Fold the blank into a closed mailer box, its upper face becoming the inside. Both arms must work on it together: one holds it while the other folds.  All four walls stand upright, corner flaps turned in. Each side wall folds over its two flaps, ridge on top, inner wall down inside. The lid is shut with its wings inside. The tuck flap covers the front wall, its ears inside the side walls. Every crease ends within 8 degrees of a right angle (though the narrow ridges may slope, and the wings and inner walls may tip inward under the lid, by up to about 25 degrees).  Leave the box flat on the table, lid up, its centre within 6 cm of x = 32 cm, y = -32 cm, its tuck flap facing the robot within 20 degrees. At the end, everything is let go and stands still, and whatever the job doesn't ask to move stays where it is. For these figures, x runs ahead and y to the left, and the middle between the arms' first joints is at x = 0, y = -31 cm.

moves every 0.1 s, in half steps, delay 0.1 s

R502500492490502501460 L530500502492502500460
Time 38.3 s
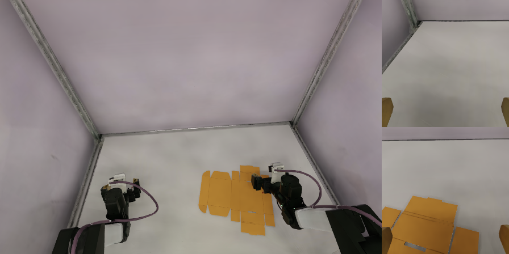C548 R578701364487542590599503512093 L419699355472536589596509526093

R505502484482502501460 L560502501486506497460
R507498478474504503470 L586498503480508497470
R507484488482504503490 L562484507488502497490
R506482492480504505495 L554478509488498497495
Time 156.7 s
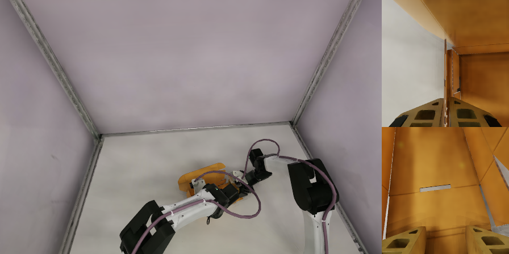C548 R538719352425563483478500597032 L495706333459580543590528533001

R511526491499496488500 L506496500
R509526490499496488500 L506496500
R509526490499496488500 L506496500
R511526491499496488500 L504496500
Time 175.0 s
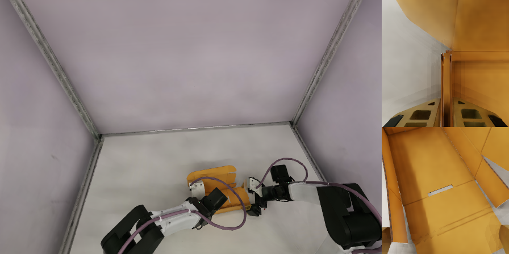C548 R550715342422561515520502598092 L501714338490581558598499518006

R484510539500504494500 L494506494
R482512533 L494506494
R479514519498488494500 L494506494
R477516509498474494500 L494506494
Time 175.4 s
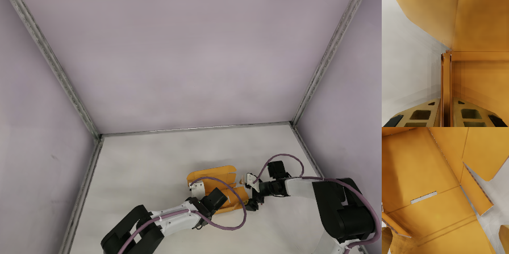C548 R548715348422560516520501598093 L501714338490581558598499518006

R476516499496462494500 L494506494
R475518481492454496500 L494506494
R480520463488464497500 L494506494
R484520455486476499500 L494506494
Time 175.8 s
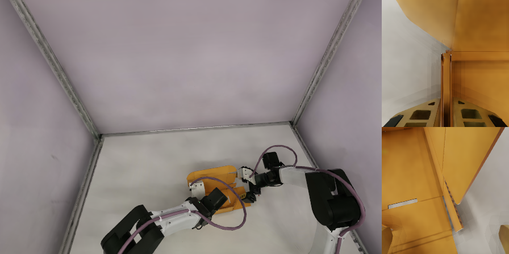C548 R546714355422562508506495600093 L501714338490581558598499518006

R489518447484486499488 L494504494
R487516451486490499488 L494506494
R485514453486492499479 L494506494
R485514449486494499485 L494506494
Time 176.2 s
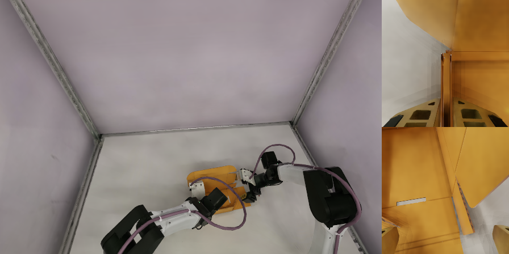C548 R545715353422562503500496600081 L501714338490581558598499518006

R483514447486494499480 L494506494
R481512449488496499487 L494506494
R478506459492496500486 L494506494
R478500467494498500492 L494506494
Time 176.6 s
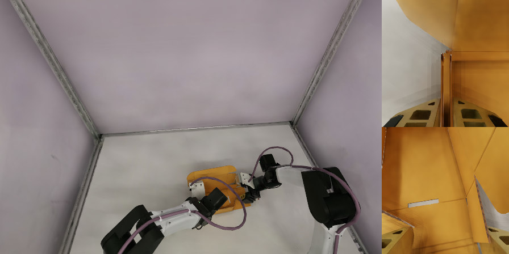C548 R544717349422562499498499600055 L501714338490581558598499518006

R479496475496500500490 L494506494
R479492479498500500494 L494506494
R479492479498500500493 L494506494
R479494479 L494506494
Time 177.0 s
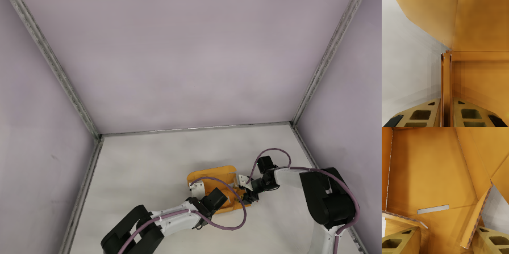C548 R542718346422562497497502600041 L501714338490581558598499518006

R481496481 L494506494
R485496481 L494506494
R489496483 L494506494
R491496483 L494506494
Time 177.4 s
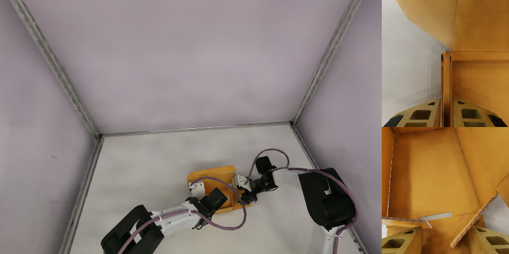C548 R540717346422562497497502600038 L501714338490581558598499518006

R491496483 L494506494
R491496483 L494506494
R493496488 L494504494
R498498496 L494506494
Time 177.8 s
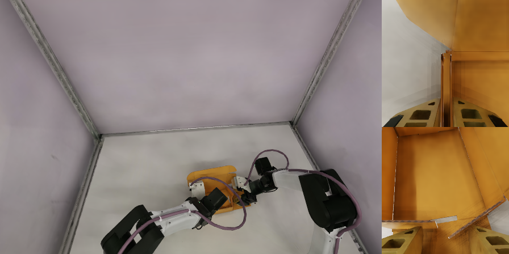C548 R539717344422562496497502600038 L501714338490581558598499518006

L494506494
R502504500 L494504494
R502504500 L494506494
L494506494
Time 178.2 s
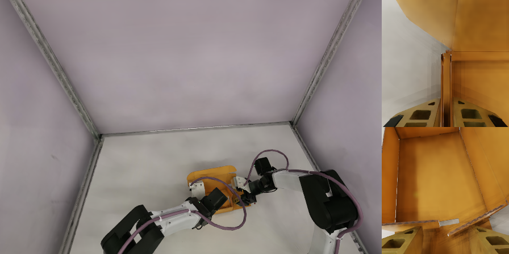C548 R539717344422562496497503600038 L501714338490581558598499518006

L494504494
L494506494
L494506494
R500500498500498500495 L494506494
R500500494500496500495 L494506494
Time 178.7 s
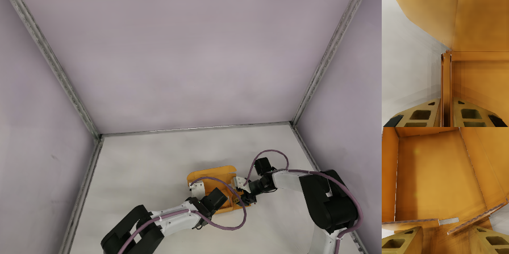C548 R539717344422562497497502600037 L501714338490581558598499518006

R498500494500496500493 L494506494
R498500492 L494506494
R498500492502494500495 L494504494
R498500492502492500500 L494506494
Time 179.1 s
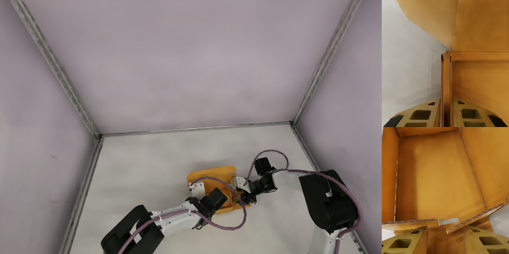C548 R539717344422562496497502600029 L501714338490581558598499518006

R498500492500490500500 L494506494
R496500494500490500500 L494506494
R496500494498490500500 L494506494
R496498496496490500500 L494504494
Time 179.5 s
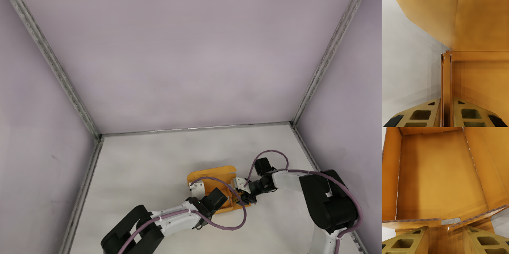C548 R539717343422563496494500600027 L501714338490581558598499518006

R496500496496490502500 L494506494
R496502496494490502500 L494506494
R496506492492490502500 L494506494
R494508492492492502500 L494504494
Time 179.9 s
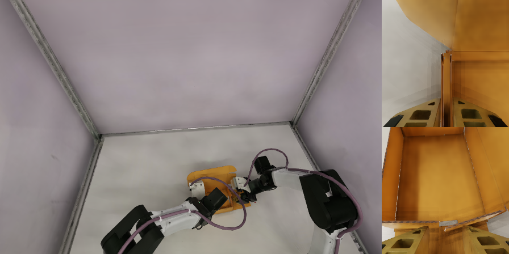C548 R539715344422563495491498600027 L501714338490581558598499518006

R495512488490492501500 L494504494
R495512488490492501500 L494506494
R496510492490494501500 L494506494
R496510492490496501500 L494506494
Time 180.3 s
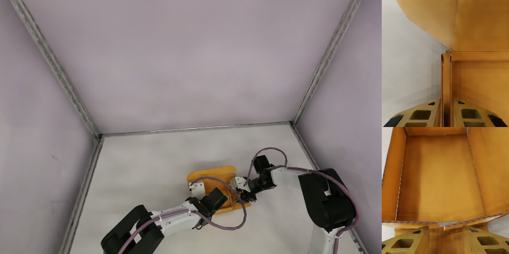C548 R538716344423563492488498599027 L501714338490581558598499518006

R496508492492496502500 L494506494
R496508492492496502500 L494506494
R496506492492498502500 L494506494
R496502494494498504500 L494504494
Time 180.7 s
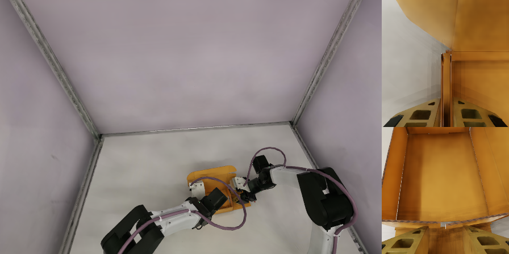C548 R538716344423563491487499599027 L501714338490581558598499518006

R496500496 L494506494
L494506494
L494506494
L494506494
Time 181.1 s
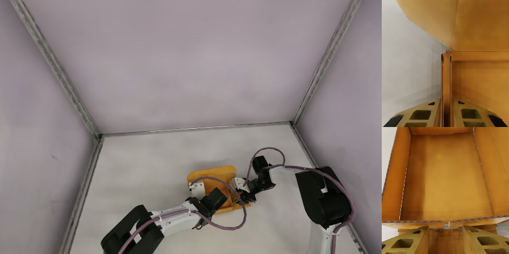C548 R538717343423562488486502599027 L501714338490581558598499518006

L494504494
L494504494
L494506494
R504500502 L494506494
R506500500 L494504494
R510500503 L494504494
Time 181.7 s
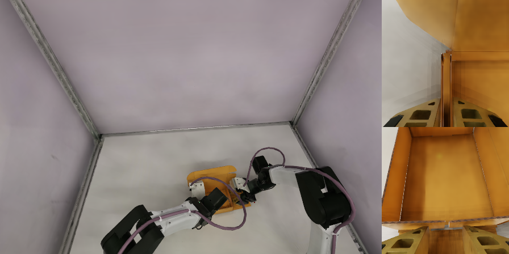C548 R538717343422562488486502599027 L501714338490581558598499518006

R516498503 L494504494
R530496504 L494504494
R544494506 L494506494
R564490507 L494504494
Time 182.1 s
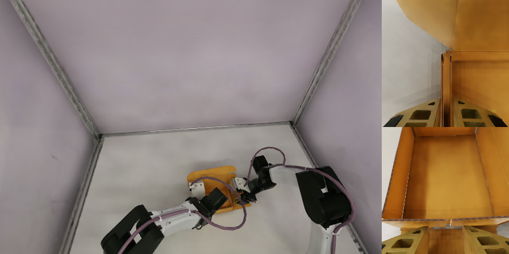C548 R539716343422562487485501599027 L501714338490581558598499518006

R570490506 L494504494
R566492500 L494504494
R546496493 L494506494
R529498488492514498517 L494504494
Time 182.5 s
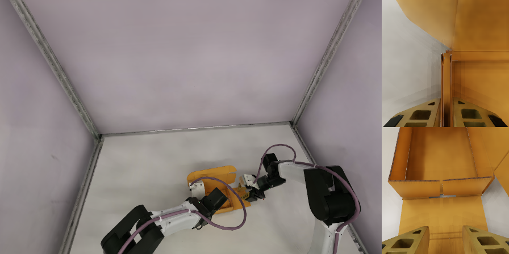C548 R548714345422562490486500599027 L501714338490581558598499518006

R519496487490530495517 L494504494
R517496489486544493510 L494504494
R516484505492554492500 L494504494
R517478525501558490500 L494504494
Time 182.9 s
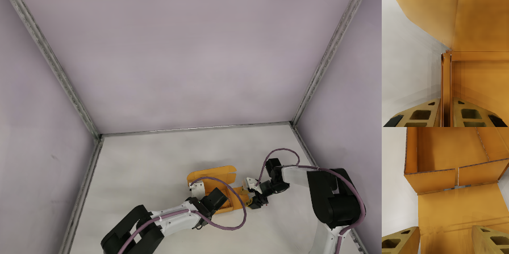C548 R550716340422562492497510599044 L501714338490581558598499518006

R518484529501562488500 L494506494
R518490531499562488500 L494504494
R518490533499564486500 L494506494
R516490535501564486500 L494504494
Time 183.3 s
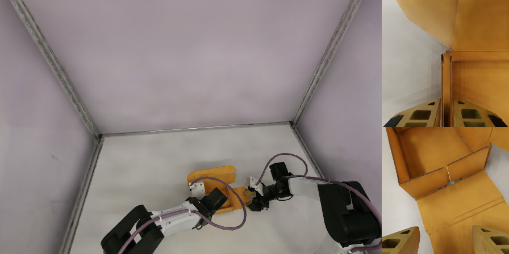C548 R551714339424565507523516596044 L501714338490581558598499518006

R516486533501564486500 L494506494
R520488537503566486500 L494506494
R522490539503568486500 L494506494
R520492541503568488500 L494504494
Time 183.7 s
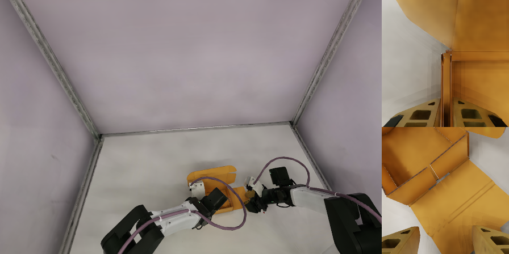C548 R552715339432571521547520586044 L501714338490581558598499518006

R520490541505568488500 L494504494
R522488545507570488500 L494506494
R522486545507570488500 L494506494
R524484545509572488500 L494506494
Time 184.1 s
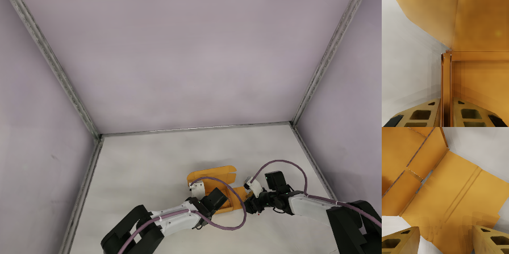C548 R552716339442576530566522572044 L501714338490581558598499518006

R526484543509572488500 L494504494
R526484541509574488500 L494504494
R528482544509574488500 L494504494
R528482546511572491500 L494504494
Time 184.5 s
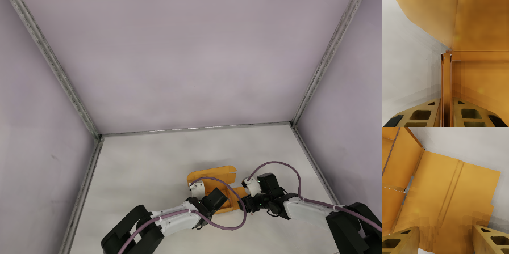C548 R552718341459583539585520548044 L501714338490581558598499518006

R528486546511570491500 L494504494
R528486544510558493500 L494504494
R528486540512542493500 L494504494
R528486536512530493500 L494504494
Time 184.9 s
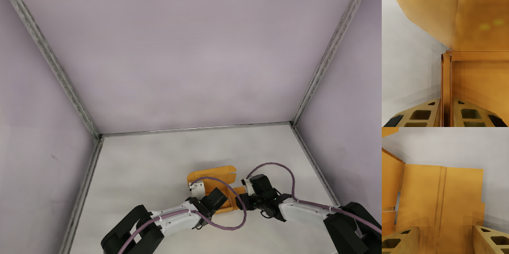C548 R552718342471584545595517527044 L501714338490581558598499518006

R524486529512522493500 L494504494
R520484529514518495500 L494504494
R516482529514516495500 L494504494
R513482527514512497500 L494504494
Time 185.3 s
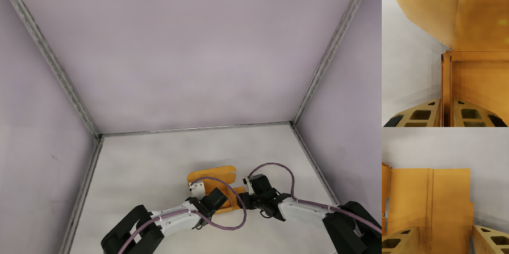C548 R554719343476585547596516521044 L501714338490581558598499518006

R509482525514510497500 L494506494
R503482520512506499500 L494506494
R499484518510502501500 L494504494
R495486512508500502500 L494504494
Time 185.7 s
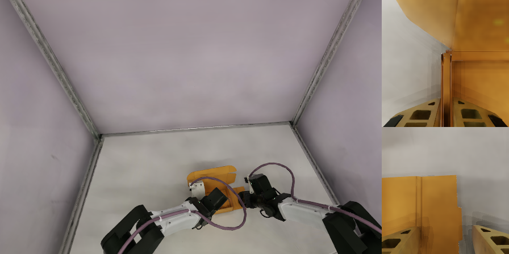C548 R556718345481584550598512517044 L501714338490581558598499518006

R496490508506498502500 L494504494
R496494504 L494506494
R498496500 L494504494
L494504494
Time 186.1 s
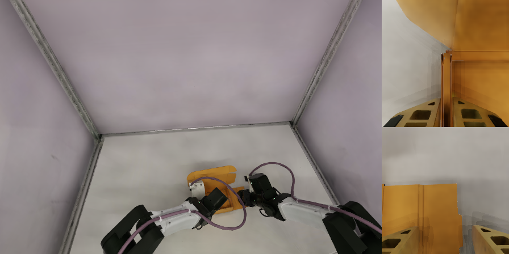C548 R555717347480583553598513517044 L501714338490581558598499518006

L494506494
L494504494
L494504494
L494504494
R500502496 L494504494
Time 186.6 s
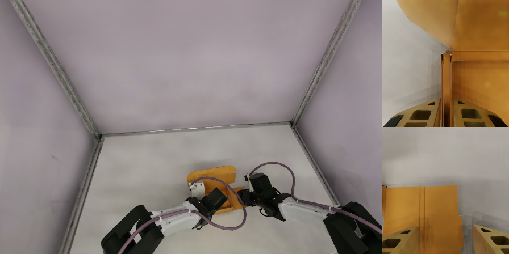C548 R555717347480582553598513517044 L501714338490581558598499518006

R500504496 L494504494
R500504496 L494506494
R500504496 L494506494
R500508500 L494504494
R500512504 L494504494
R502514504 L494506494
R502520504 L494506494
R502528502 L494504494
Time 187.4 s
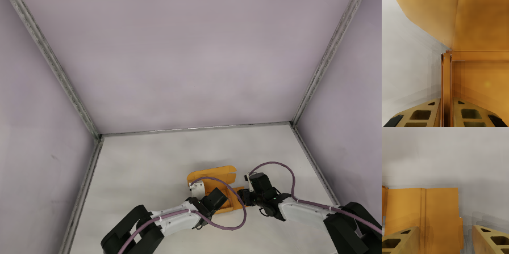C548 R555716347480581554598513518044 L501714338490581558598499518006

R502536498 L494504494
R504536496492500500500 L494504494
R506534492492502500500 L494504494
R505530490492500500500 L494504494
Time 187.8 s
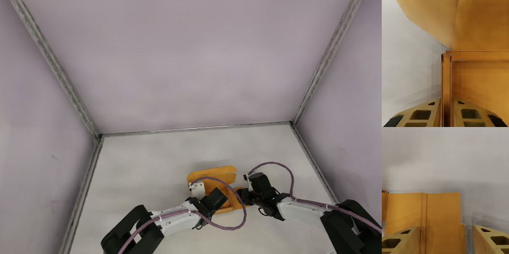C548 R554717349479581555597513518044 L501714338490581558598499518006

R505528490492500498500 L494504494
R507530488492500498500 L494504494
R507530488492502498500 L494504494
R507526488492500498500 L494504494
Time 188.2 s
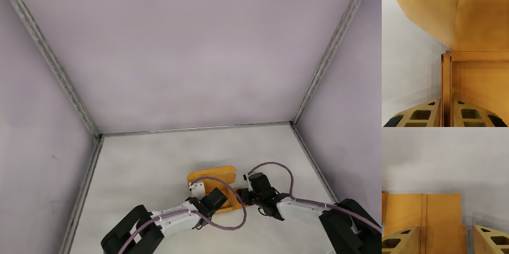C548 R554718349479581555597513518044 L501714338490581558598499518006

R504516492 L494504494
R504510494 L494504494
R504510494 L494504494
R504510492 L494504494
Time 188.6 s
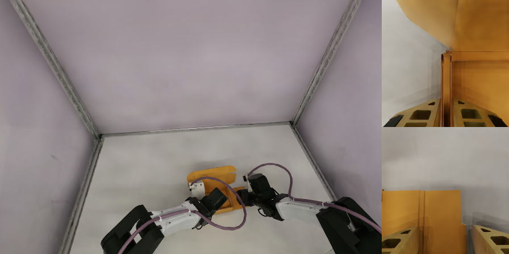C548 R554719348479581554597513518044 L501714338490581558598499518006

R504510492 L494504494
R504510492 L494504494
R504510492 L494504494
R504510492 L494504494
R504510492 L494504494
R504510492 L494504494
R504510492 L494504494
R501508490 L494504494
R495506488 L494504494
R495506488 L494504494
R491506487 L494504494
R487504487 L494504494
R487504487 L494504494
R481504487 L494504494
R477504487 L494504494
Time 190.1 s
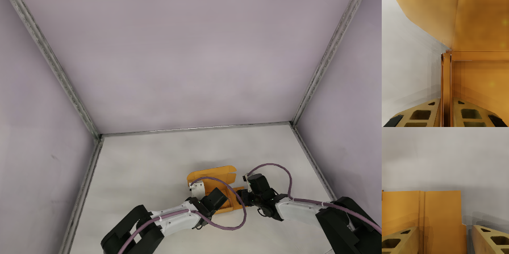C548 R554719348480581555598512518044 L501714338490581558598499518006

R477504487 L494504494
R479504487494500502500 L494504494
R481504487494500504500 L494506494
R481504487494498504500 L494504494
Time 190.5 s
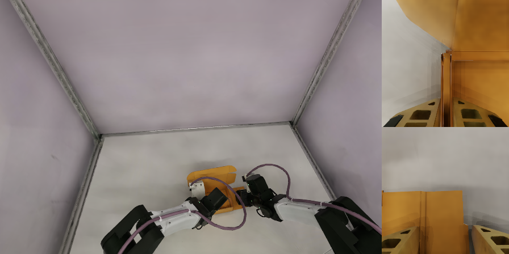C548 R554719348481581556598511517044 L501714338490581558598499518006

R481504487494498502500 L494504494
R481504487494498502500 L494504494
R483504487494498502500 L494504494
R489504489494498502500 L494504494
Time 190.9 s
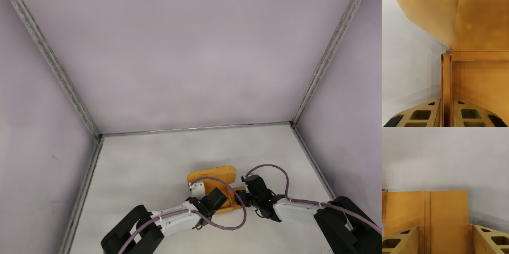C548 R552719348481581556598511517044 L501714338490581558598499518006

R496502492494498502500 L494504494
R496502494 L494504494
R496502494 L494504494
R496502494 L494504494
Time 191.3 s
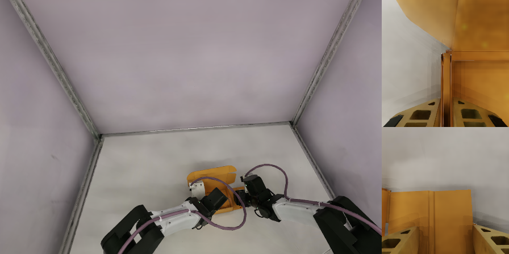C548 R552719348481581555598512516044 L501714338490581558598499518006

R496502494 L494504494
R496502494 L494504494
R496502494 L494504494
R496502494 L494504494
R496502494 L494504494
R496502494 L494504494
R496502494 L494504494
R494502494 L494504494
R490504493 L494504494
R486502493 L494504494
R484502493 L494504494
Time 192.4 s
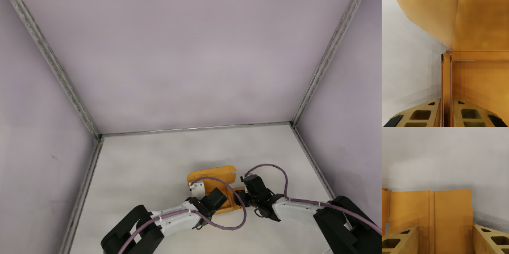C548 R552719348481581555598512516044 L501714338490581558598499518006

R484502493 L494504494
R484502493 L494504494
R484502493 L494504494
R486502493 L494504494
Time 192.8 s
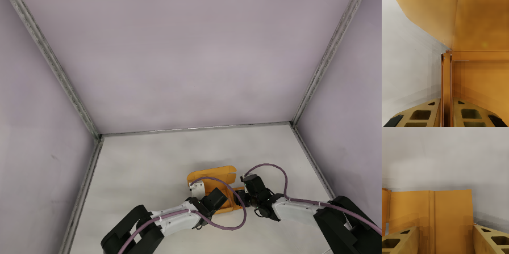C548 R551719348482582554598512516045 L501714338490581558598499517006

R486502495 L494504494
R486502493 L494504494
R484502493 L494504494
R484502493 L494504494
R486502495 L494504494
R486502495 L494504494
R486502493 L494504494
R484502493 L494504494
R484502493 L494504494
R486502495 L494504494
R486500493500498498500 L494504494
R484500493501498490500 L494504494
R484498495503496482500 L494504494
R486496497503496478500 L496504496
R486494499505496478500 L496504496
R486490501507496478500 L496504496
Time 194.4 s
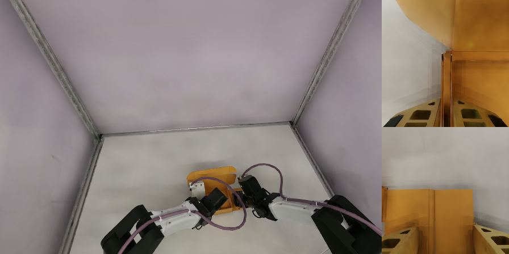C548 R551720347489584554599503516045 L500714338490581557599501516006

R488488503509496478500 L496504496
R490486503509498484500 L496504496
R499480510509500488500 L496504496
R497476510508500496500 L496504496
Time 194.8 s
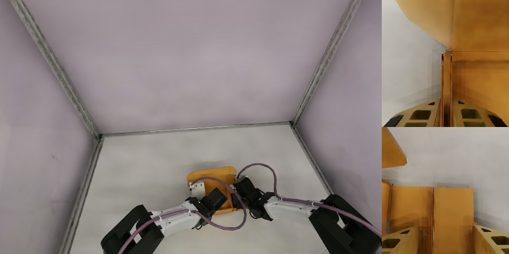C548 R550719346495584553598495517045 L500715338490581557599501516006

R497470512508500502500 L496504496
R497470512508500502500 L496504496498494498500
R497470514510500503500 L498504496498494498500
R497470514510500503500 L496504496498494498500
